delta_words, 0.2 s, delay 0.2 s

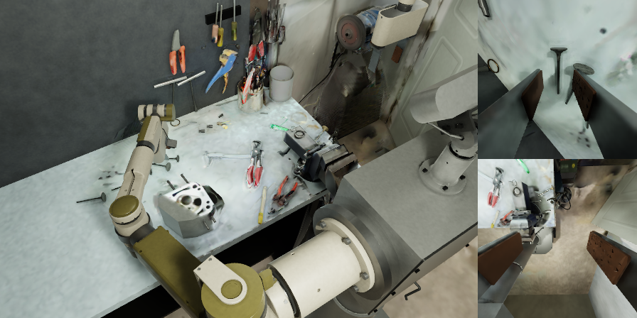R 436 651 886, 1 100 -3, 88 1 48, 84. L -273 1002 825, 2 95 30, -5 30 -95, 37. Camera 1069, 0 78 62, 100 0 0

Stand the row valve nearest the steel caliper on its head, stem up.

R right 0 L right 11 down 15 away 6 tipnear 2 close 21
